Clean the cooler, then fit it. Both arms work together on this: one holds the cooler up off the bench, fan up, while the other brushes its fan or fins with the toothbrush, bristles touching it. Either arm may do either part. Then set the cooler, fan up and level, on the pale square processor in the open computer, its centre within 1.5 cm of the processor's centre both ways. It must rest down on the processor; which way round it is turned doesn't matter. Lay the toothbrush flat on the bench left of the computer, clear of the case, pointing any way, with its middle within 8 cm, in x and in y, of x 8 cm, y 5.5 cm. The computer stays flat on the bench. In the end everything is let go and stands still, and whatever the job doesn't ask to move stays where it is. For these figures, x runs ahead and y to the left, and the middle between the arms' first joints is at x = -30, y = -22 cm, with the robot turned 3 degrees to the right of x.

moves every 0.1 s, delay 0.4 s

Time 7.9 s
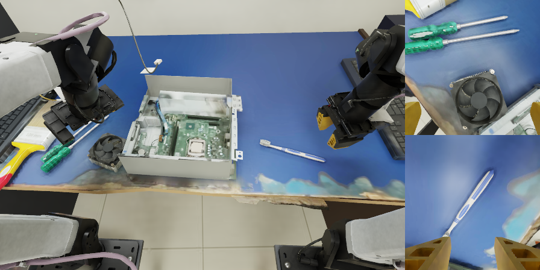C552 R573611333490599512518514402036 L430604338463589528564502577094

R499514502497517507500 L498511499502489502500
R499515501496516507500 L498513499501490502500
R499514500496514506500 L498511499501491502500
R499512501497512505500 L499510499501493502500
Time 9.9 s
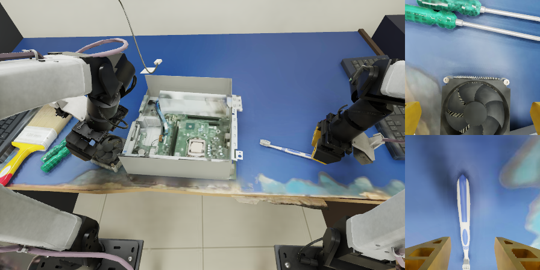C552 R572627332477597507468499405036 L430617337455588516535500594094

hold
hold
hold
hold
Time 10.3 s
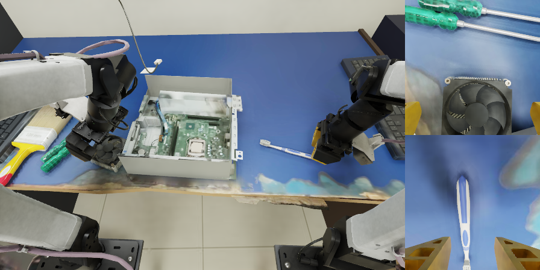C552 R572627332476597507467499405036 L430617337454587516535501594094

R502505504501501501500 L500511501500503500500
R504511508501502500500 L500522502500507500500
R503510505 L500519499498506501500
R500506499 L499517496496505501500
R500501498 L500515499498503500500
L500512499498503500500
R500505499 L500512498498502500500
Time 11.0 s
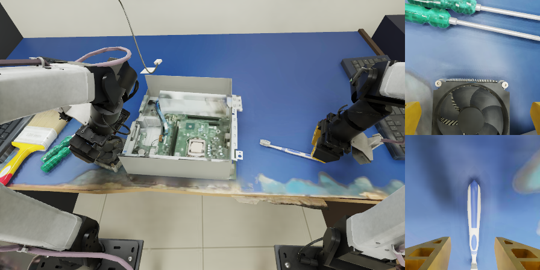C552 R573629334476597509466501406036 L430622338454587520536498593094

R500508499 L500511499
R500510498 L500512499
R499508497 L500509499
R500508498 L500505499
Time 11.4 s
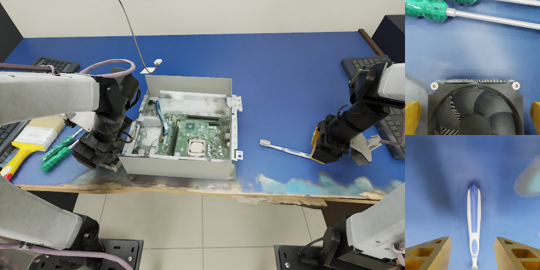C552 R573630334476597509465500406036 L430626338454587520538499592094

R500508498 L500502499
R500509498
R499509498
R500506498
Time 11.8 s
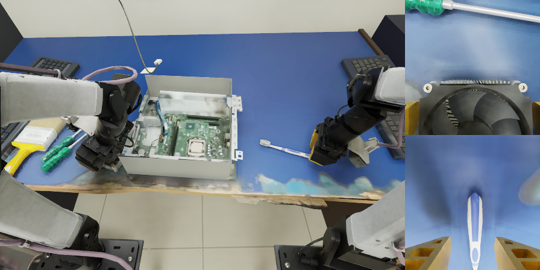C552 R573632334476597509465500406036 L430630337454587519538499592094

R500504498
R500501498
hold
hold
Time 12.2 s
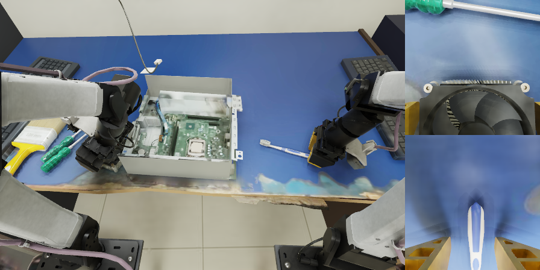C552 R573635335476597509465500406036 L430630337454587519539500592094

hold
hold
hold
hold
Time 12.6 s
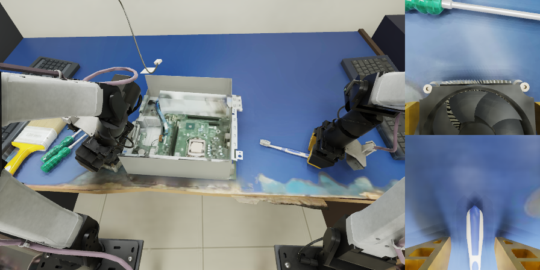C552 R573636334476597509465500406036 L430630337454587519540501592094

hold
R500500500500500500465 L500500500500500500460
R500500500500500500465 L500500500500500500460
R500500500500500500488 L500501498499500500460
R500500500500500500492 L500501499499500500460
R500500500500500500492 L499501499499500500460
R500500500500500500492 L500500499
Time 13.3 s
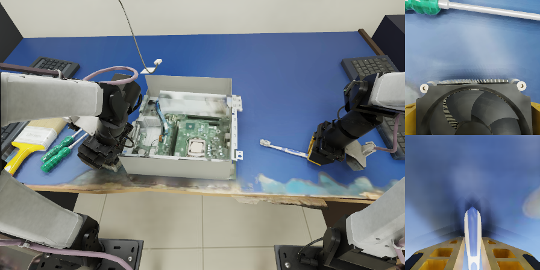C552 R573636334476597509465500406011 L431630338455587520541500591082

R500495500 L498500499
R500490500 L495500499
R501477502 L490498498
R501464504503499500492 L485496498
R504451514511496499492 L483487498
R505444519518494500492 L484479498
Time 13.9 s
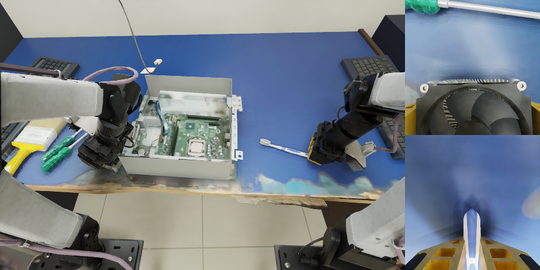C552 R573636334476597508465499406009 L431630338455587520541500591082

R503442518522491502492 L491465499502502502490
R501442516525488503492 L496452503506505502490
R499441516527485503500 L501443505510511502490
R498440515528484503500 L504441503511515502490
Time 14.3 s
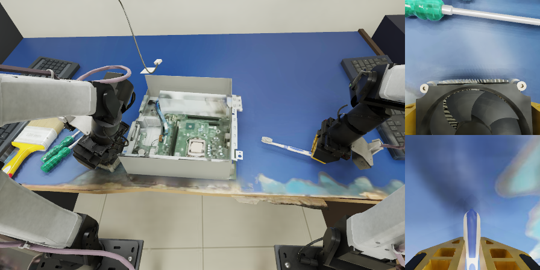C552 R573630331475597505465496407009 L428630338457588519541500591082

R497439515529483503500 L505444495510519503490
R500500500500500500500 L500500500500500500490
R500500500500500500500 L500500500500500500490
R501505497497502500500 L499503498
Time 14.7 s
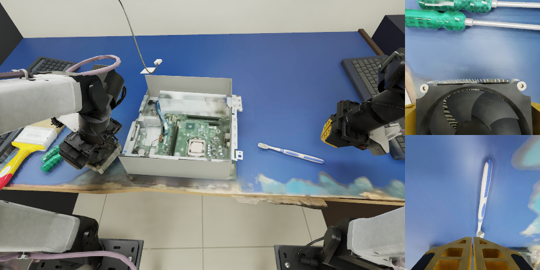C552 R574613334470592525472517406000 L426620332457588518546504589082

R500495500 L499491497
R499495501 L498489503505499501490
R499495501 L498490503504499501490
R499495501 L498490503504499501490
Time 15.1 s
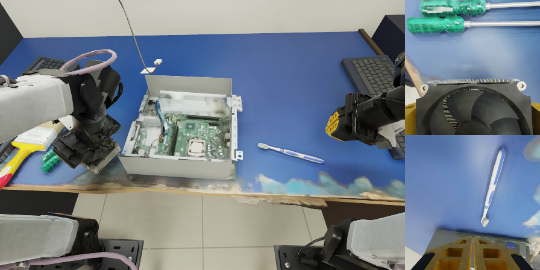C552 R574608334467589531475523406000 L427617331458588521552504585082

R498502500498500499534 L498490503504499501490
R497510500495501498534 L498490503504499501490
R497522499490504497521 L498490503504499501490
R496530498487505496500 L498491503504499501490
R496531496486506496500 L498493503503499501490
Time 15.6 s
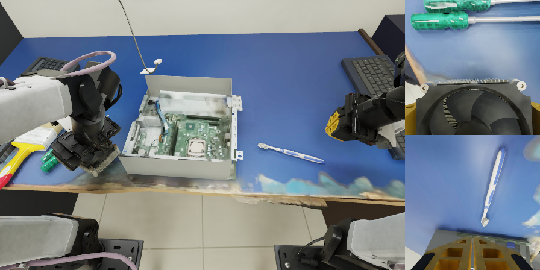C552 R574608334467589531475523406007 L427617329459589520553506585082

R499521497490505496500 L498494503
R500517498492504496500 L498495503
R500516499493504497500 L498495503
R499517498493503497500 L498495503
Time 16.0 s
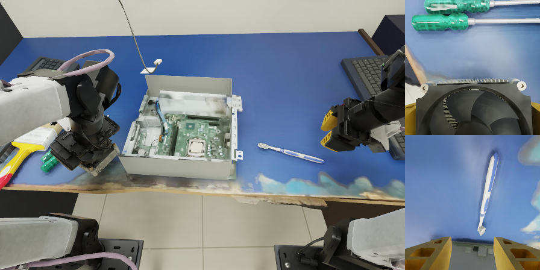C552 R573614334470592524473516405034 L427616329459589521553504585082

R498516498493503497500 L498495503
R499513499494502497500 L498495503
R499512499494502498500 L499495503
R499511499495502498500 L499495503
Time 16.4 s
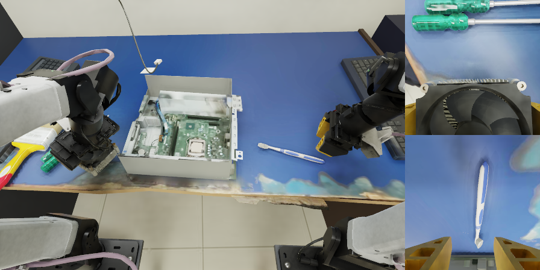C552 R573619334472594519469510405034 L427616329459589521553504585082

R499510499496501498500 L499496503
R499510499496501498500 L500496504
R499508499497501498500 L500496504
R499506499497500498500 L500496504
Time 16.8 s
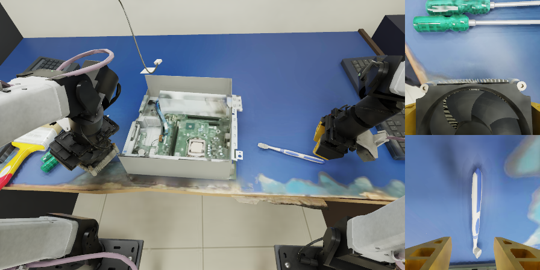C552 R572623333474596513467504406034 L427616329458588521552504585082

R499504500 L500496504
R500504500 L500496504
R500503500 L500496504
R500502500 L500497503
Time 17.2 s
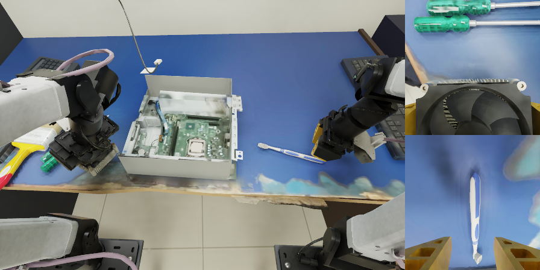C552 R572625333474596511466502406034 L427616329458588521552505585082

R500502500
R500502500
R500502500
R500502500
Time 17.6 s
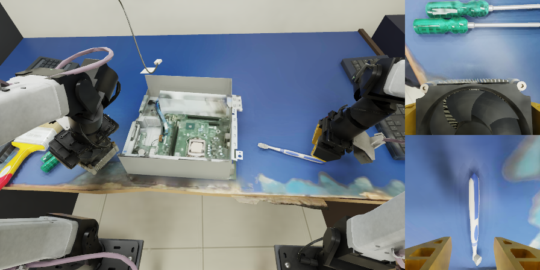C552 R572625333475596510465501406034 L427615329458588522552504585082

R500502501
hold
hold
hold
hold
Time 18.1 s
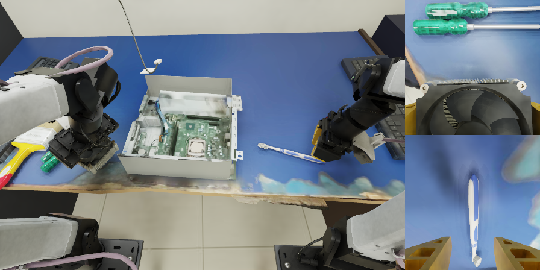C552 R572625333475596509466501406034 L427615330458588522552503585082

R500507501
R501513501
R501517498
R500515494
R500513495
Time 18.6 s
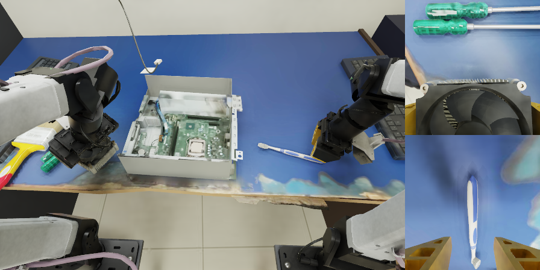C552 R572626333476597509466500406034 L427615330458588522552503585082

R500511497
R500511496
R500511496
R500511496
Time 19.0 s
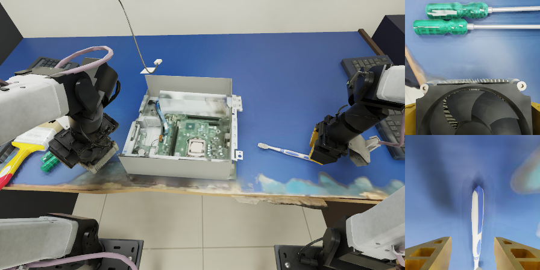C552 R572630334476597510466501406034 L427615330458588522552503585082

R500511496
R500508496
R500505496
R500503496
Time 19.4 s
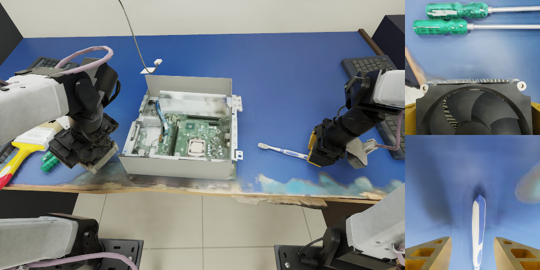C552 R572633334476597510466501406035 L427615330458588522552503585082

R500503496
R500502497
R501502497
R501502497
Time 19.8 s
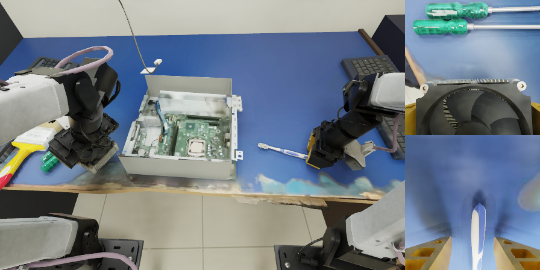C552 R572635334476597510466501406035 L427615330458588522552503585082

R501502497
R501502497
R500502497
R500502498
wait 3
R500503499500499500490
R500505499500499500490
R500504499500499500471
R500502499500499500476
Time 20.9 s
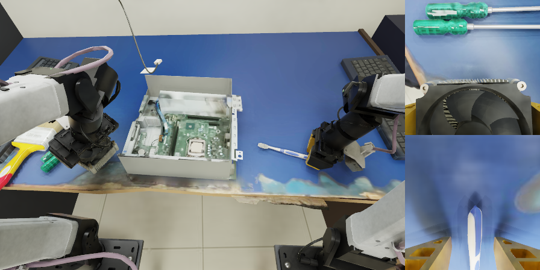C552 R572635333476597509466500406035 L427615330458588522552503585082

R500501499500499500489
R500501499500499500490
R500502499500499500490
hold
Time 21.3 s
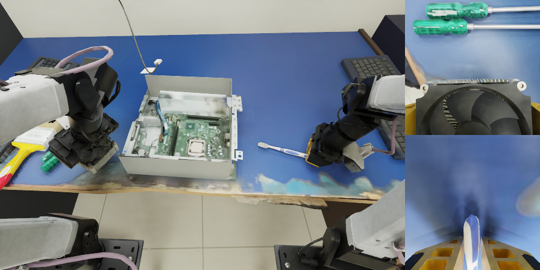C552 R572636333476597509466501406012 L427615330458588522552503585082

hold
hold
hold
hold
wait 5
